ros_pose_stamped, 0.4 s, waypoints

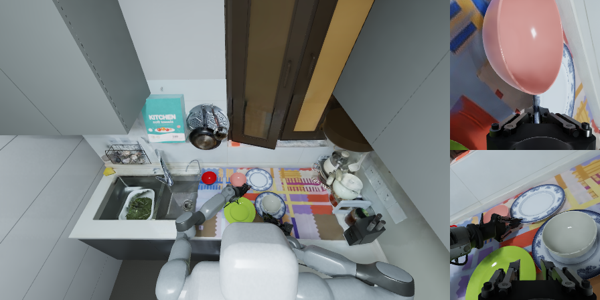R 427 -198 165, 78 21 -59, -8 -90 -43, 34. L 705 -135 22, 58 -59 -57, 40 -40 82, 9. Camera -54 16 1272, 68 4 -74, 3 -100 -2
right_pose: {position: {x: 0.4275, y: -0.1980, z: 0.1648}, orientation: {x: -0.881, y: 0.132, z: -0.417, w: 0.180}}
right_gripper: {position: 0.0336}
left_pose: {position: {x: 0.7048, y: -0.1347, z: 0.0222}, orientation: {x: 0.819, y: 0.338, z: 0.174, w: 0.429}}
left_gripper: {position: 0.0087}

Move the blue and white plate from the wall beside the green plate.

right_pose: {position: {x: 0.4275, y: -0.1982, z: 0.1648}, orientation: {x: -0.881, y: 0.132, z: -0.417, w: 0.180}}
right_gripper: {position: 0.0344}
left_pose: {position: {x: 0.6992, y: -0.1312, z: 0.0975}, orientation: {x: 0.740, y: 0.307, z: 0.225, w: 0.555}}
left_gripper: {position: 0.0000}
